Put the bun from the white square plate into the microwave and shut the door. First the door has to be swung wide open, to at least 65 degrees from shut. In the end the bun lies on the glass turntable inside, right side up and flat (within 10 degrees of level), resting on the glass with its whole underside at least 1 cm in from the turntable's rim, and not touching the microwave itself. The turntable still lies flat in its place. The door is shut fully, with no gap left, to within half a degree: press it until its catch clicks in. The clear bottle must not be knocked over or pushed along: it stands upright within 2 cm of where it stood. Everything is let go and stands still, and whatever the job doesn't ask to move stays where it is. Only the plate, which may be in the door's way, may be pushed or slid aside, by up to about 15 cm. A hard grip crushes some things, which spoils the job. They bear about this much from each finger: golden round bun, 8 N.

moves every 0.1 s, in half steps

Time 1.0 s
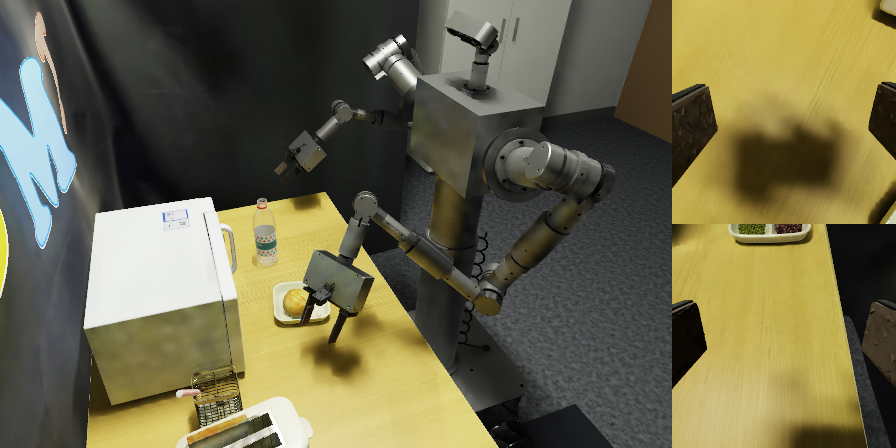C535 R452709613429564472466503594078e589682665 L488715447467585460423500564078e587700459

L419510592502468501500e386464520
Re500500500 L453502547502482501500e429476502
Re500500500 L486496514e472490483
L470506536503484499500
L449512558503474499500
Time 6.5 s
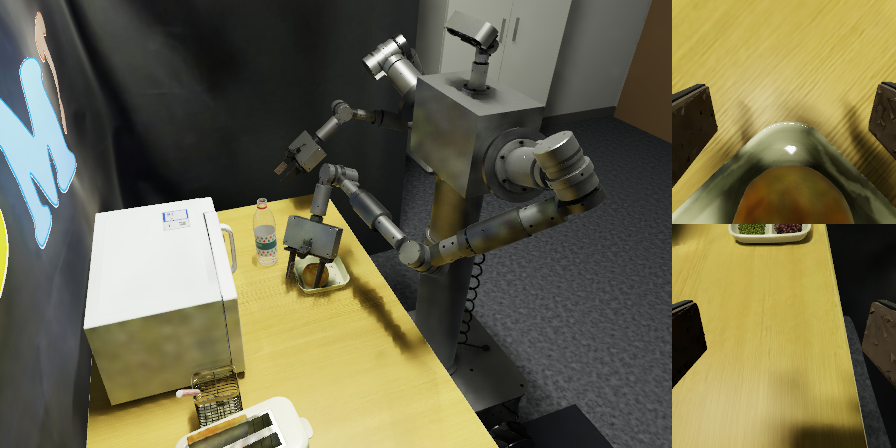C535 R452709613429564472466503594078e589682665 L476727505475586455412500548078e544674464

L441412499499546504495e456460447
L439424509497554501495e455456449
L433422514499558502492
L431426515500556500493
L429424514501554498492
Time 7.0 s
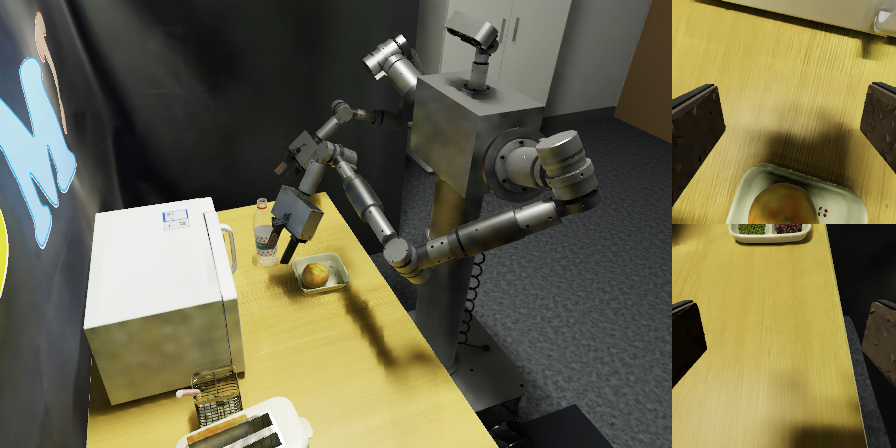C535 R452709613429564472466503594078e589682665 L459707508457586473448501585068e534663452

L425422517503554497493
L421422518503554497492
L420424520503552497493
L432438517501540498492
L441448516500532500493e482462504
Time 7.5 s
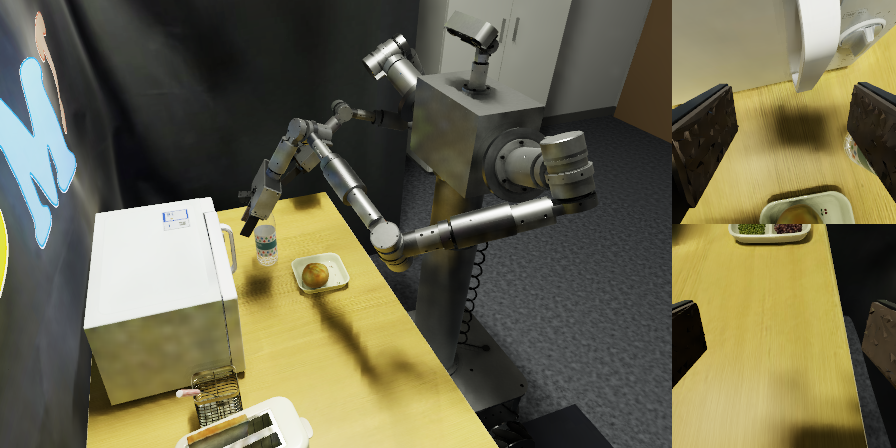C535 R452709613429564472466503594078e589682665 L439688513452588495491500600055e526650446

L457462514500524500500e488474508
L471474510503518499500
L485486507503510499500
L496494500
hold
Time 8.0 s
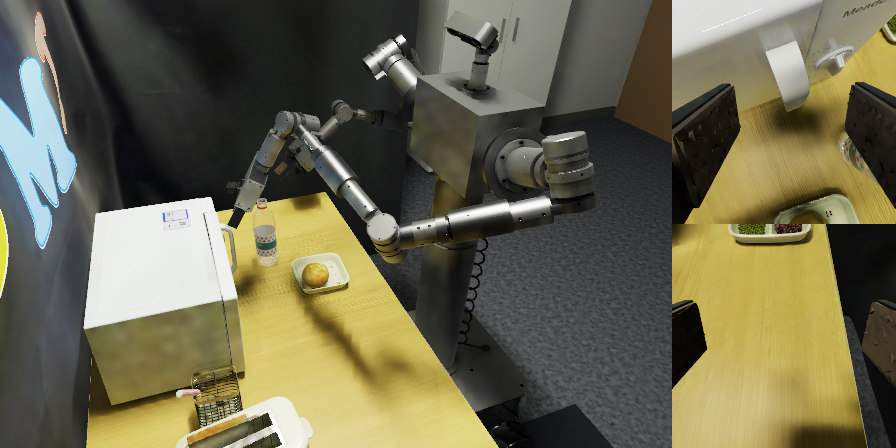C535 R452709613429564472466503594078e589683664 L434684515453588501503500600053e524646447

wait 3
R515506476505496498500
R531512450509490493500
R549518424509486486500
R559518404508482484500
R563520400508480484500
